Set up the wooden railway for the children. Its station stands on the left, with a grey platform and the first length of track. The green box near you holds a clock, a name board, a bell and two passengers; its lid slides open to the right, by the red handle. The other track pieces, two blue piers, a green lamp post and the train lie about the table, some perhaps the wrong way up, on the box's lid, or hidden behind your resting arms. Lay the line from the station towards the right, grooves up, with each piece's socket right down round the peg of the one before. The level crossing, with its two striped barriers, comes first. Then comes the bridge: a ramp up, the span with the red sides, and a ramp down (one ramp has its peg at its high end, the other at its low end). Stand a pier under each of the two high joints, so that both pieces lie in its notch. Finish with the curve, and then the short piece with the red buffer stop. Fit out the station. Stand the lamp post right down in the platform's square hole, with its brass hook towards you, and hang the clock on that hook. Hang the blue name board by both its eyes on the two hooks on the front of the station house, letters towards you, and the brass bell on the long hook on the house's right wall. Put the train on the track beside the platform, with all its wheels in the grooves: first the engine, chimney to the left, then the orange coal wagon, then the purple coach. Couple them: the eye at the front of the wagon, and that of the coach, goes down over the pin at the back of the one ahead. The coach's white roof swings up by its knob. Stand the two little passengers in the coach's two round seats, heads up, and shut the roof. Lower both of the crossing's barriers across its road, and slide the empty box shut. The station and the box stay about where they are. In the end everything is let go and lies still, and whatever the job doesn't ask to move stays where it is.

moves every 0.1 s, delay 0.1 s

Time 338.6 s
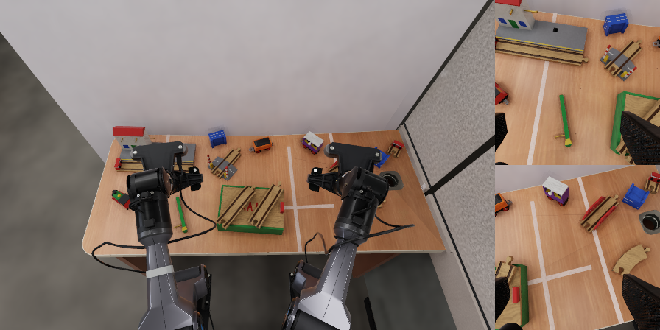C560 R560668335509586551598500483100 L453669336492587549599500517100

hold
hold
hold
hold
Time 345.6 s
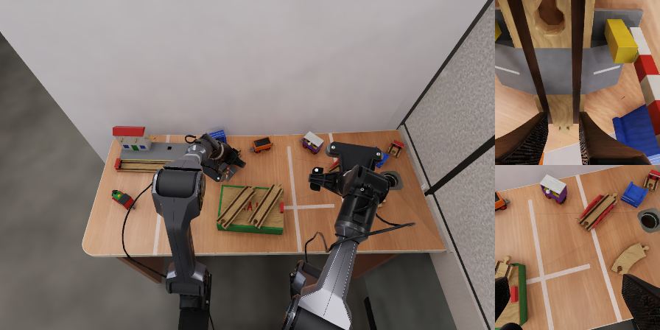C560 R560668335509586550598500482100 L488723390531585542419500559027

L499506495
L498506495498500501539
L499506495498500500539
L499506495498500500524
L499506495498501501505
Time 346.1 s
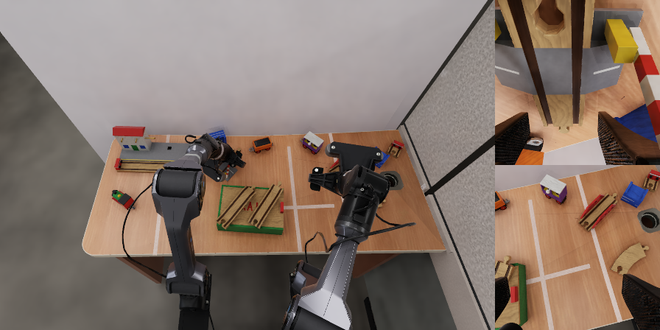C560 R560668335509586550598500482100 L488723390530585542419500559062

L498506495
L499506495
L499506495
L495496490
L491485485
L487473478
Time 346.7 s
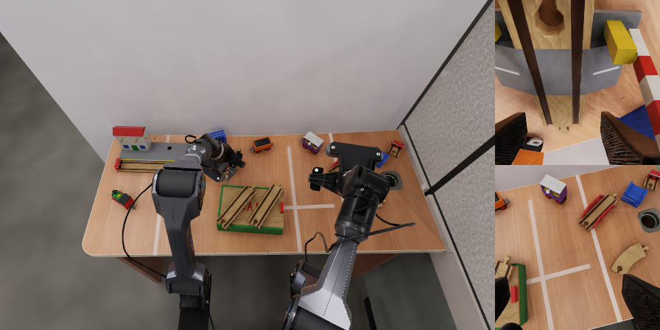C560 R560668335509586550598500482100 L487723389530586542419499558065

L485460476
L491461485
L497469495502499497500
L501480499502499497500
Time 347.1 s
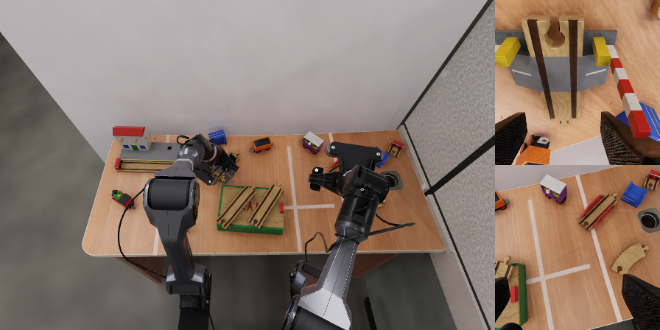C560 R560668335509586550598500482100 L482717383528588539420499560065

L502483500502499498500
L503483501503499498500
L503483501503499498500
L502486501
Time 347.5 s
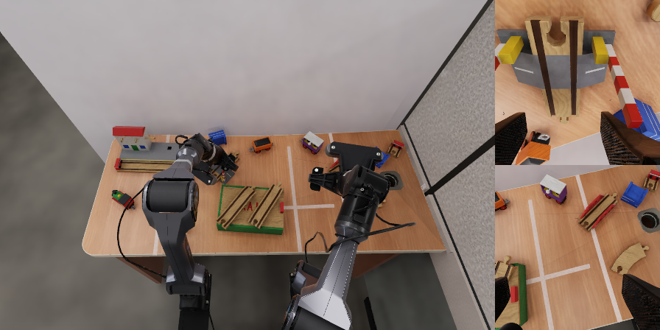C560 R560668335509586550598500482100 L482716383529587539420500560065

L502491501
L502495501
L501497502
L500498502
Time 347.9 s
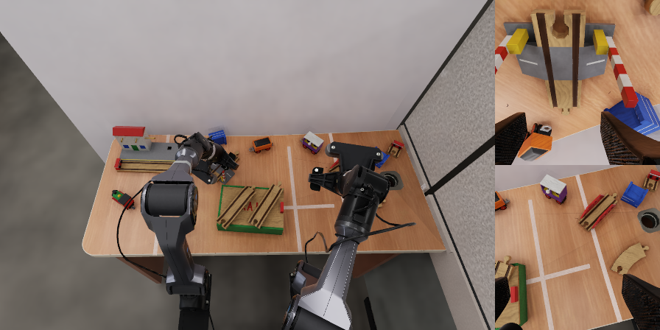C560 R560668335509586550598500482100 L483713382529587540419500559065

L500498502
L500498502
L500499501
hold
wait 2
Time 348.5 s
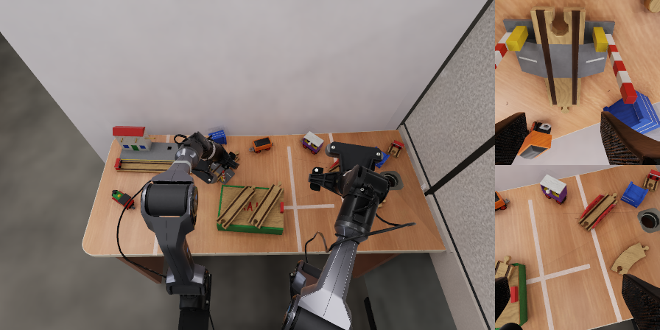C560 R560668335509586550598500482100 L483713383530586541419500559065

hold
L496501493500502500500
L492501485499503500500
L493502485499503500500
L496504490
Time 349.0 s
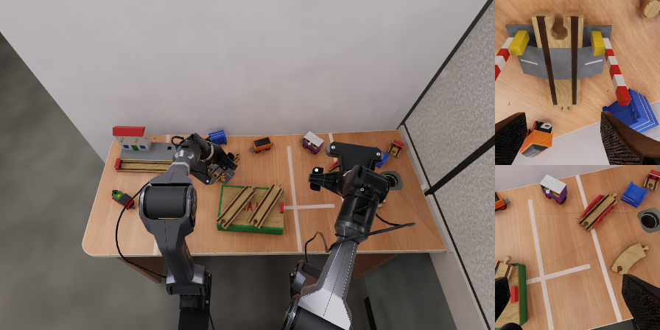C560 R560668335509586550598500482100 L481712381530586541420500560065

L499504495
L500503496
L500503496
L500503496
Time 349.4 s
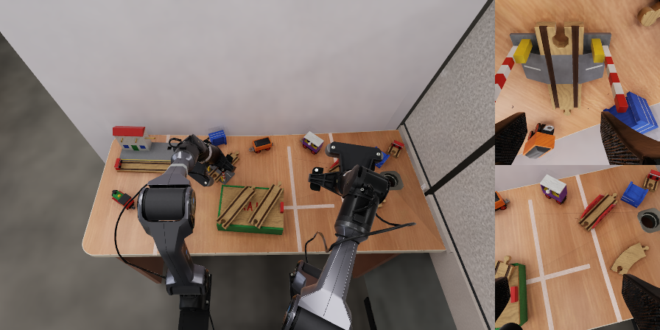C560 R560668335509586550598500482100 L481712380531586540421500561065

L500503497
L500502498
hold
hold
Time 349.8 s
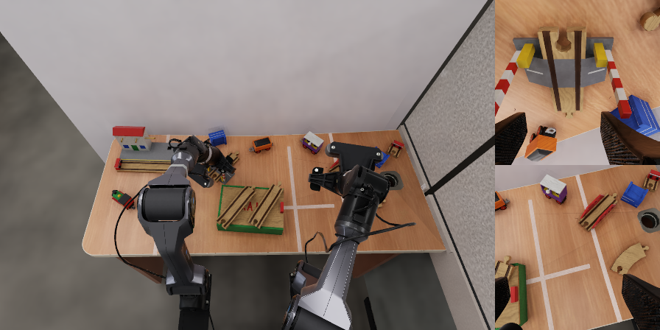C560 R560668335509586550598500482100 L481713379531587540421500561065

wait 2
L503510505
L506520510
L509529514
L511533517
L510528515
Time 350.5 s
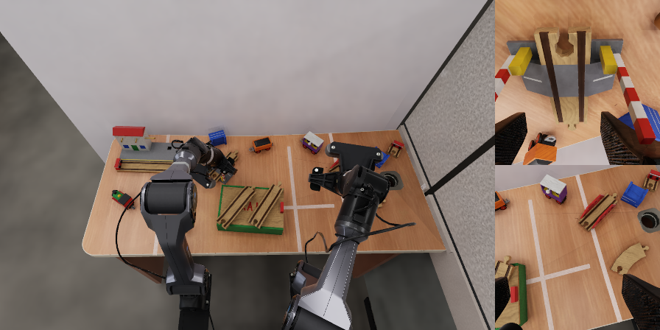C560 R560668335509586550598500482100 L483718381532586539421502561065

L507527510
L503520505
L501509505
L500509502
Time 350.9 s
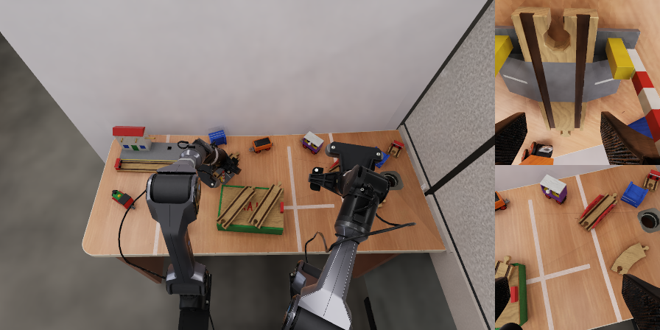C560 R560668335509586550598500482100 L485723384532586540421501561065

L500509502
L500509502
L500509502
L499509501
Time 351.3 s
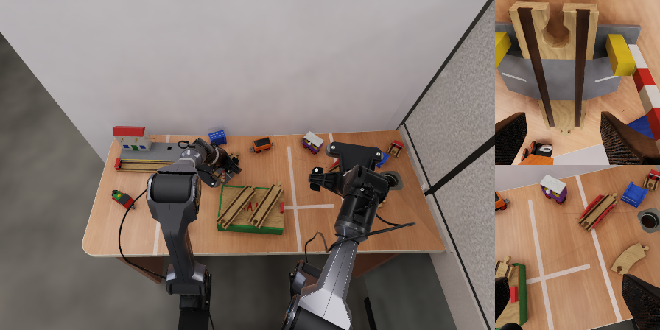C560 R560668335509586550598500482100 L486723385532586540421501562065

L498509499
L497508498498500501462
L497508497498500501462
L498508496498500501476
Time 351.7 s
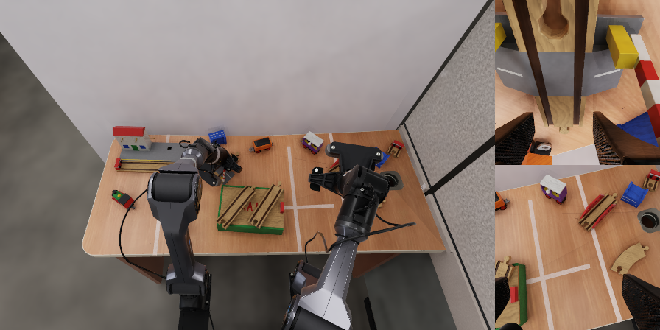C560 R560668335509586550598500482100 L486723386532585541421500561042

L498508496498500501494
L498508496
L498507496
L498508496
L498508496
L498507496
L498507496
L498508496
L498508496
L498507496
L498507496
L498507496
L498508496
L498507496
L498507496
L498507496
L498508496
L498508496498500501539
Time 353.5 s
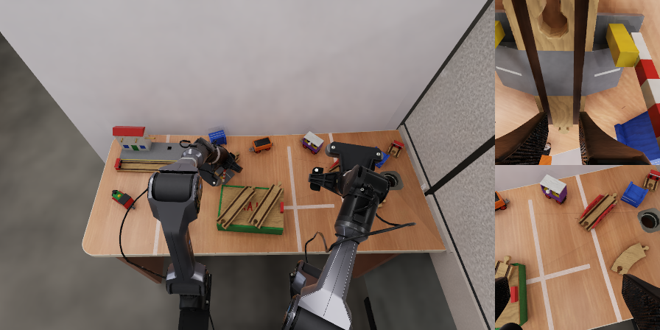C560 R560668335509586550598500482100 L486723386532585541421500561027

L498507496498500501539
L498507496498501501525
L498508496498500501506
L498507496
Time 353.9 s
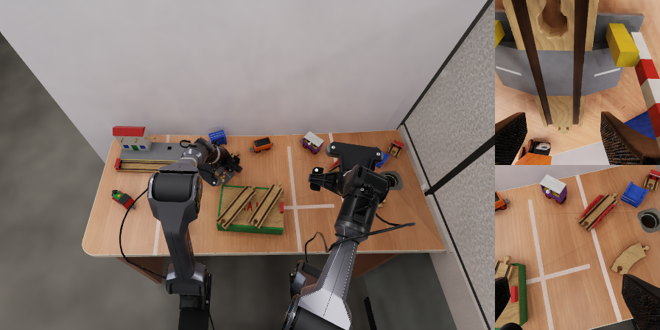C560 R560668335509586550598500482100 L486723386532585541421500561065

L498507495
L498507495
L494497490
L491487486
L486474479
L484461477
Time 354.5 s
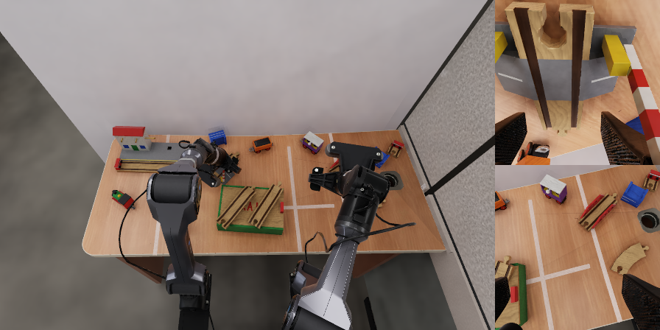C560 R560668335509586550598500482100 L484723384530587540420500560065

L490462485
L497472494
L501482498
L502485499
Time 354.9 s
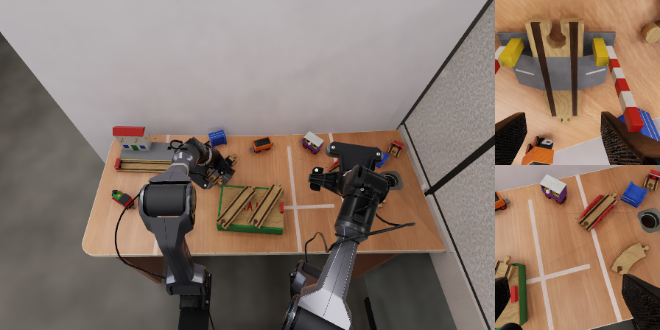C560 R560668335509586550598500482100 L480717379529588538421500561065

L502485500
L502485500
L502488500
L501492501
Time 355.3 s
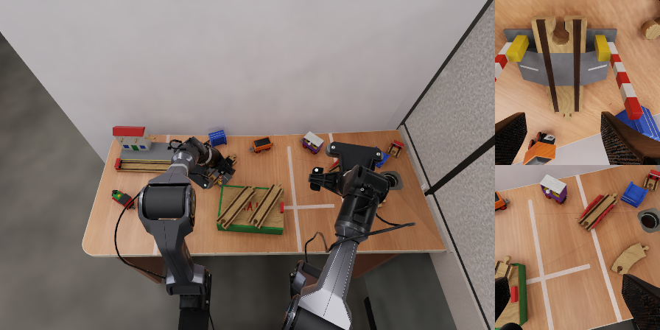C560 R560668335509586550598500482100 L480715379530587539421500561065

L500496501
L500498502
L500498502
L500498502
hold
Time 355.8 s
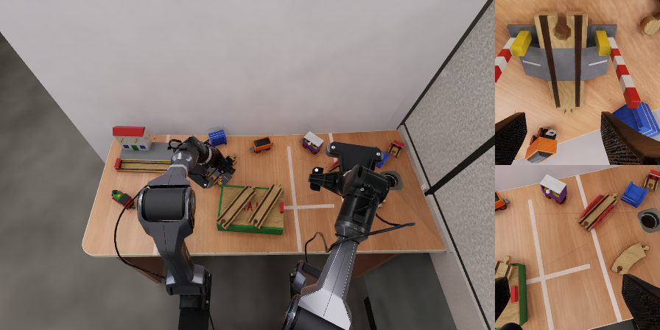C560 R560668335509586550598500482100 L481713379531587539421500561065

hold
hold
hold
R488507507499489496466 L499483498501503500500
R476513514497479492466 L497466496502506501500
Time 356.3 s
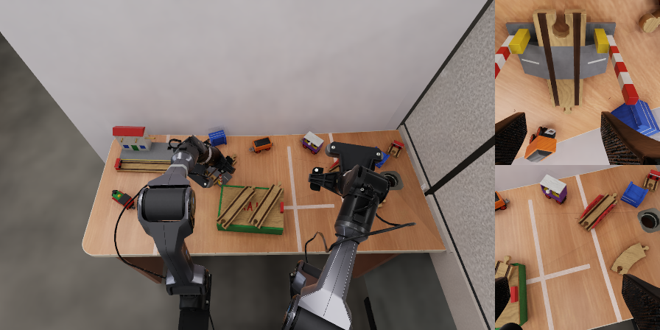C560 R560668335509586550598500483093 L481713379531587539421500561065

R464520522496467488480 L490458489503516507500
R460525525495462485500 L483459483504525514500
R457527527495459484500 L478472477504532519500
R457527527496459484500 L476483475504535522500
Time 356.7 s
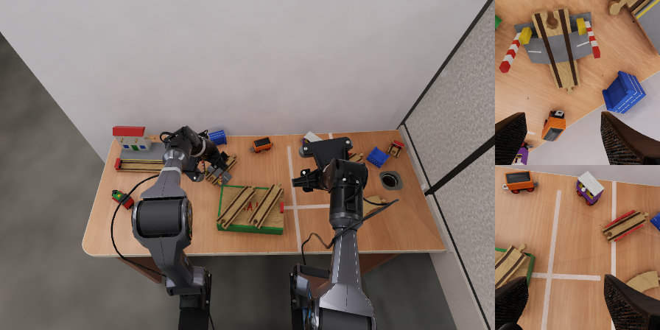C560 R549674342502588547598488518067 L477699376531587538434491574065

R456527527496458484500 L476489475505537523500
R456527527496458484500 L476490476505537523500
R456525527496457483500 L476489476505537523500
R455523528497457484500 L475489476505537523500
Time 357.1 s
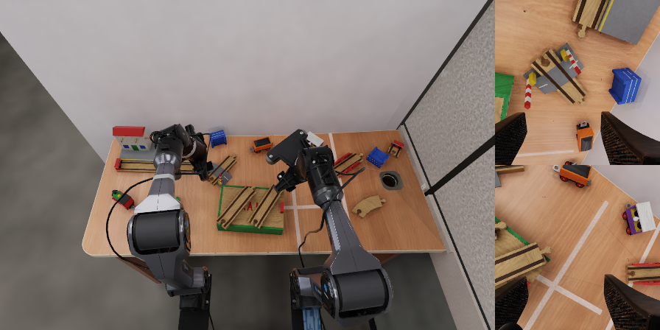C560 R534684351497592539575476561067 L470694368523592532472475593065

R455521529498457484500 L475489476505537524500
R455521529498457485500 L475490476505537524500
R455522529497457485500 L475491475505537524500
R454522528497457485500 L475492475504537523500
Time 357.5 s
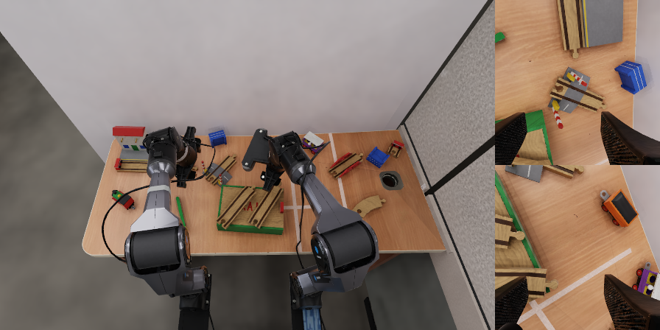C560 R520692360496595532534471590067 L462689360512594531518467593065

R454522527497457485500 L476492475504537523500
R455523526496457484500 L476492476504537523500
R456523525496457484500 L476492476504537524500
R457523523495457483500 L476492476504537524500
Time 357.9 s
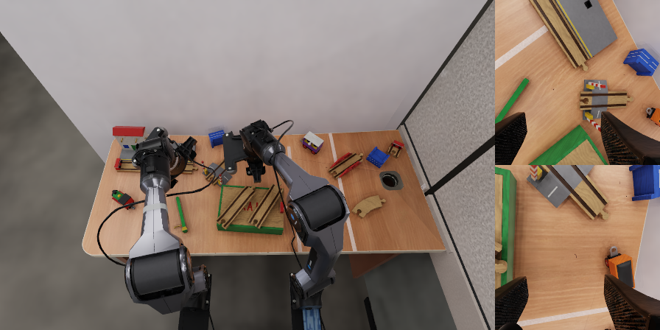C560 R505700370497597526484474595067 L454685353501594535560471575065

R457523523495457483500 L476491477504537524500
R457524522494456483500 L476491478504537523500
R465526519494462485500 L478491480504535522500
R472528516493468486500 L480492482504532520500
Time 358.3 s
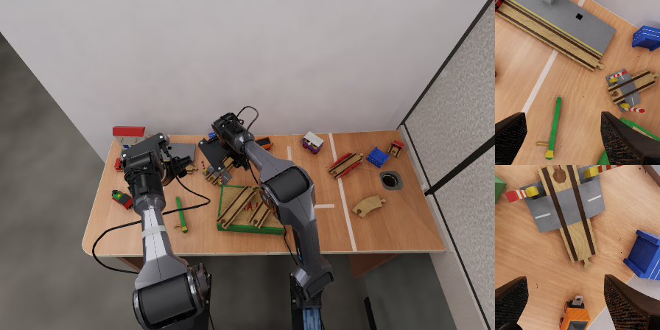C560 R489709380503598521438485577067 L445681344493591540589488543065

R485519508495481491500 L489495491503521513500
R494509501497490495500 L496499498502511506500
R499500498499496498500 L500501502502504501500
R499497498 L501502503
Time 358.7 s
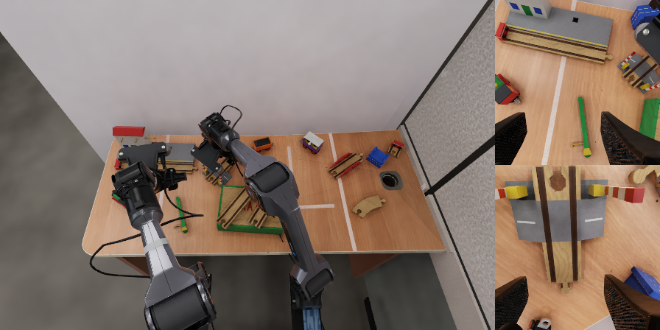C560 R484715383507598517422495563067 L441679340490589544598500522065

R500497498 L500501504
R500498498 L500501504
R500498498 L500501503
R500498498 L500501502
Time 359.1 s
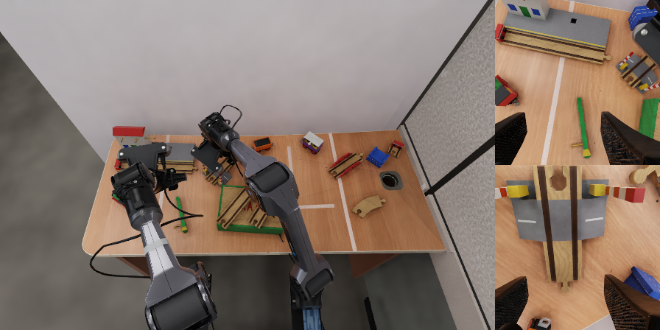C560 R484715383508598517422496562067 L441679341491589545598500521065

R500498499
hold
hold
hold
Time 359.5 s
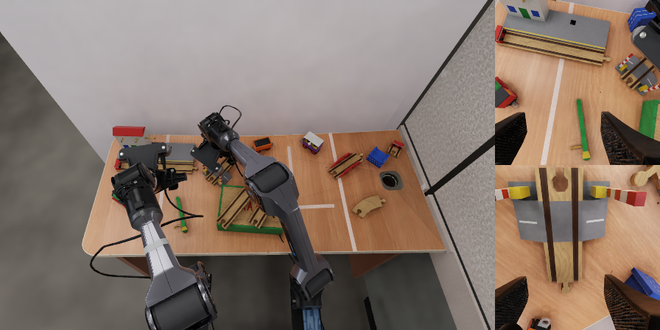C560 R484715383508598517421496562067 L441680341491589545598499521065

R513494493501511503500
R526489487503522507500
R538484481505533512500
R545482483507540515500
R547482482507543516500 L512508512496507502500
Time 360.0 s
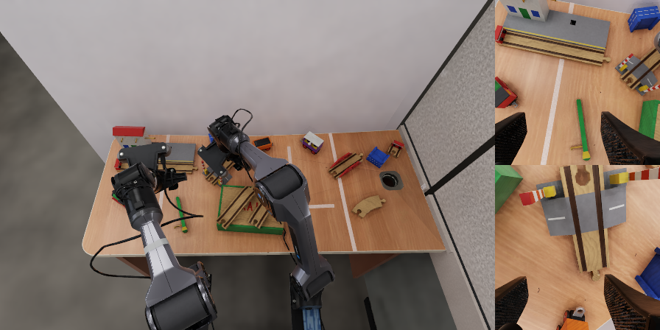C560 R493711377507598517437491577067 L441680341491589546598499521065

R546482480507544517500 L525517524493514503500
R545482479507544517500 L536526536489521504500
R545482480507545517500 L540530543487524505500
R545481480507545517500 L542530546487526505500
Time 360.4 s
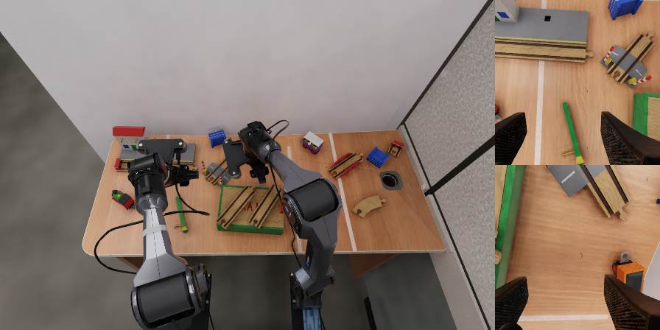C560 R510704369502597523481478596067 L450686348496592539600503503065

R546481480507545517500 L543531547487526505500
R546482479507544517500 L544531547487526506500
R547482480507544517500 L545531546486527506500
R547482480507544517500 L545532544485528506500
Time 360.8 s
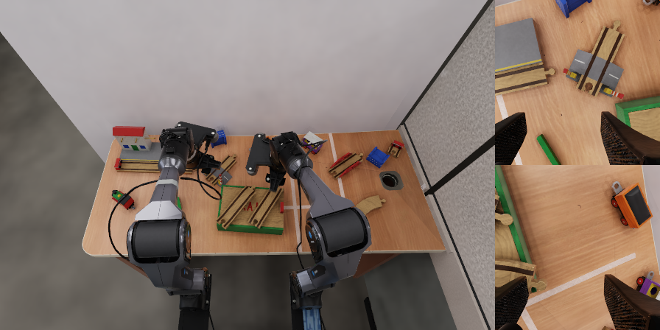C560 R527698361499596530532472591067 L465696364502597525596505474065

R546482480508544517500 L544533541484528506500
R546481480508544517500 L538534533485525506500
R547482479507544517500 L531535526485521505500
R547481479507544517500 L518525512489513504500
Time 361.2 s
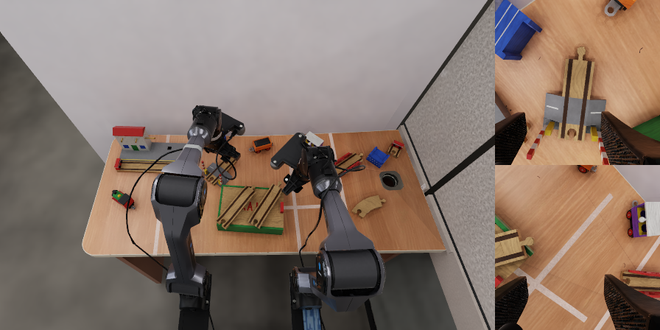C560 R543691353500593538574474562067 L479707380503599511584503446065

R547482477506544517500 L507513502493507503500
R547483476506543516500 L501503497496503503500
R547483476506543516500 L499499497497502502500
R543484478506540516500 L499500497498502502500
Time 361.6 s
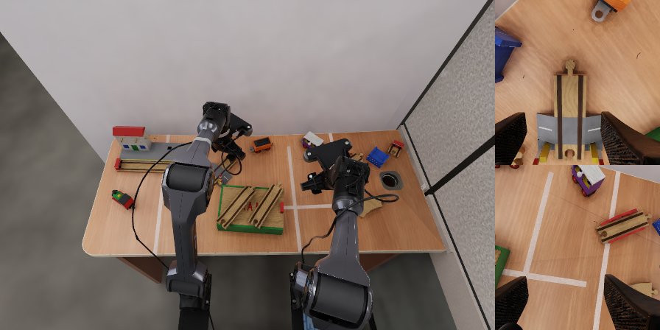C560 R560684345506590543597485517067 L482712382502600505580501440065

R540484481506537515500 L499501496498502502500
R525488491505524510500 L500501497
R512492498504512505500 L500501497
R503495502503505502500 L500501499
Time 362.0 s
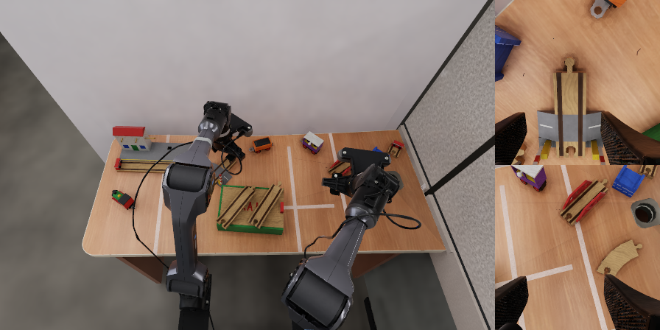C560 R572681338510590543598498482067 L482712382501600504579502439065

R501496503502503502500
R501496503502502501500
R501497504502502501500
R501498503
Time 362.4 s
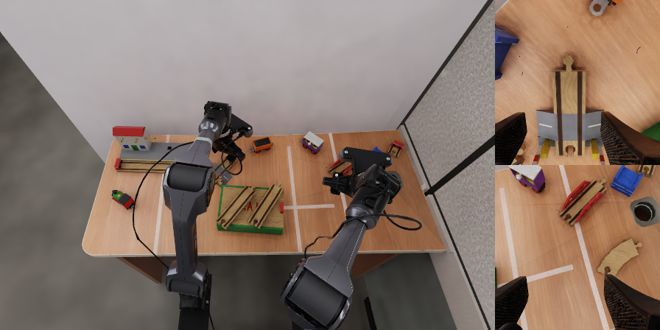C560 R572681338510589544598499480067 L482712381500600503579502439065

R501498503
R502499502
R502499502
hold
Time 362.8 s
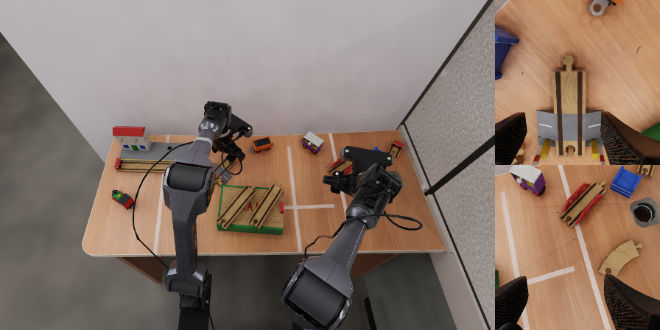C560 R572680339509589545598500479067 L482712381500600503579502439065

hold
hold
hold
L501511499499500500500
L501523498498500500500
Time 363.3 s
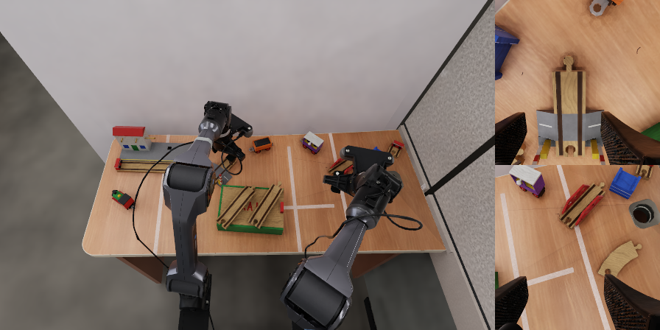C560 R572680339510589545598500479067 L482712381500600503579502439065

L501534497
L500540498
L501533500
L501525501
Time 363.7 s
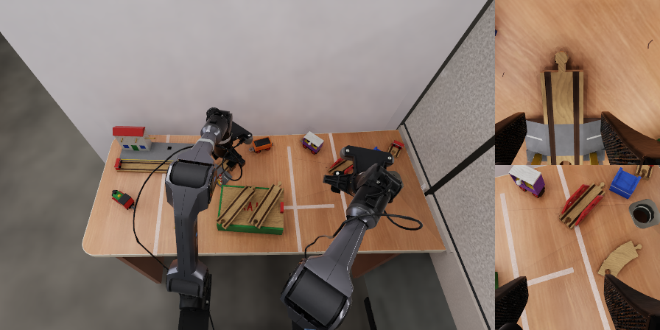C560 R572680339510589545598500479067 L482722380500600499579500438065

L501514502
L500507502
L500503501
L500503501
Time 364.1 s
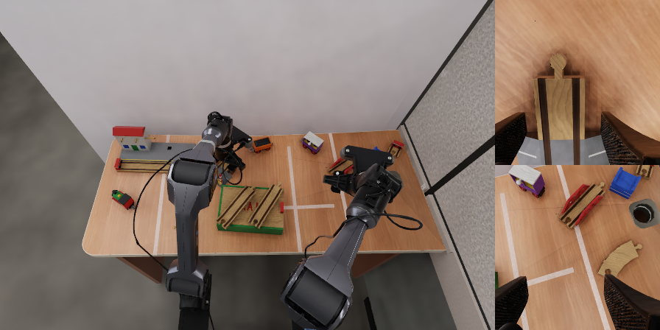C560 R572680339510589545598500479067 L482726380500600500579500438065

L500503500
L500503500
L500502500
hold
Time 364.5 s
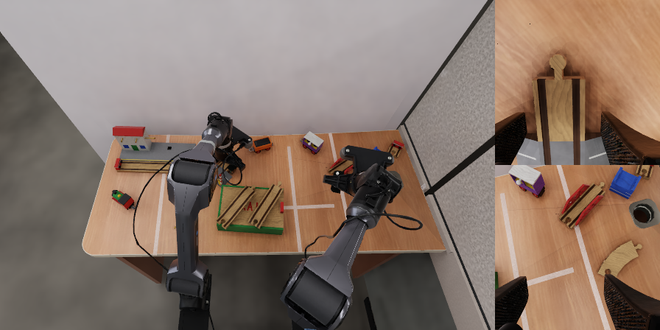C560 R572680339510589545598500479067 L482727380500600500579500438065

L500500500499500500461
L500500500499500500461
L500500500499500500476
L500500500499500500488
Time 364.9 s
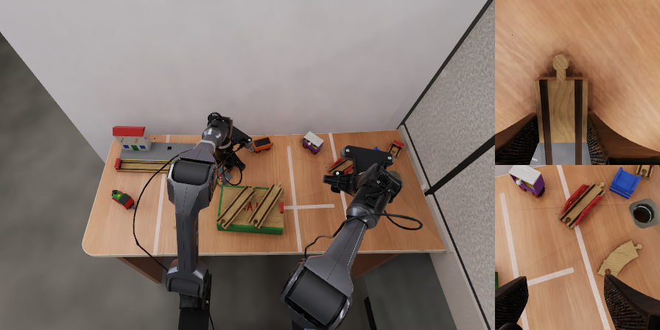C560 R572680339510589545598500479067 L482727380500600501579500438040

L500500500499500500488
L500500500500500500488
hold
hold
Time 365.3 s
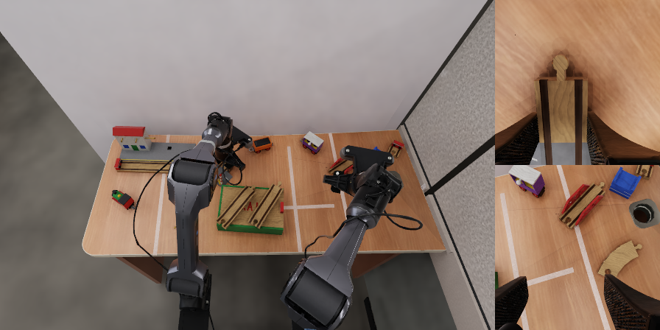C560 R572680339510589545598500479067 L482727380500600501579500438040

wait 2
L491489495500503500490
L482478491500507500490
L463479483500515500490
L446482476500521501490
L437489472500525501490
